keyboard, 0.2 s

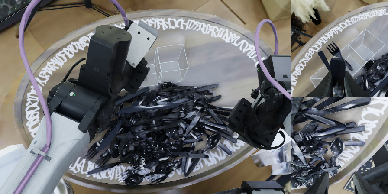R 217 688 149, -20 98 -2, 81 15 -57, 29. L -26 569 295, 28 65 70, 84 18 -51, 12. Camera 805, 0 95 33, 100 0 0

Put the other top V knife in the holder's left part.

R> a10 f12 s8 k2 e2 j2 L> a13 f1 w15 i1 q4 l4 x12
